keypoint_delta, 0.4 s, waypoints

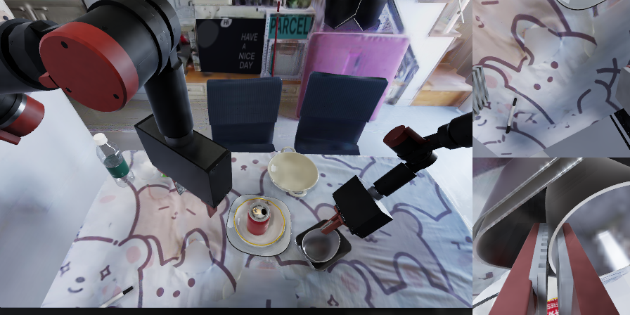R 259 617 272, -57 79 -22, -3 -29 -96, 4. L -73 364 219, 1 100 1, 80 0 -60, 70. Base. Head 0 49. Camera 671, 0 75 66, 100 0 0

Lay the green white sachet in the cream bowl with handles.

R500499499501506516499498488 L500499501500500500500500500 B500500500 E500499
